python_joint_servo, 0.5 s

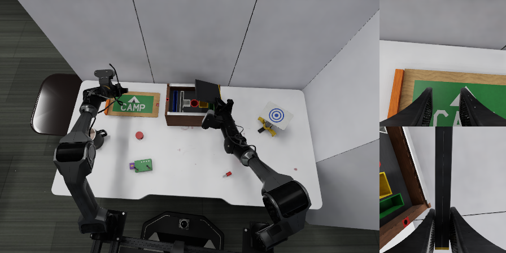R joints 28 107 -60 25 -26 -89, 484 -102 217, 92 27 -28, 35 -27 89, 12. L joints 7 123 -97 -10 30 8, 565 355 132, 61 -1 -79, 7 -99 7, 26. Camera 52 -18 996, 37 3 -93, 7 -100 0
right.servo_j([0.497, 1.871, -1.055, 0.437, -0.458, -1.560])
right.gripper.move(0.012)
left.servo_j([0.127, 2.153, -1.698, -0.180, 0.526, 0.148])
left.gripper.move(0.026)

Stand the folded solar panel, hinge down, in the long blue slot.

right.servo_j([0.803, 2.110, -1.207, 0.763, -0.843, -1.127])
right.gripper.move(0.000)
left.servo_j([-0.127, 1.986, -1.775, -0.100, 0.724, -0.301])
left.gripper.move(0.034)
